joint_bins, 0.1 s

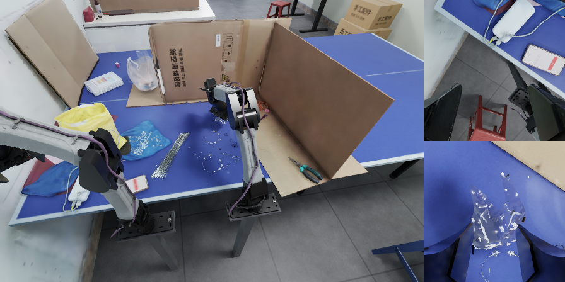R joints 9 126 101 -42 29 55, 498 -188 63, 40 -43 -81, -77 -63 -5, 54. L joints 79 89 116 -92 23 39, 97 476 330, 45 31 -84, 57 -82 1, 87. Camera -306 14 793, 66 -12 -75, -18 -98 0

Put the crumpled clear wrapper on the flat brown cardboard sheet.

128 128 128 128 128 128 150 128 128 128 128 128 128 255
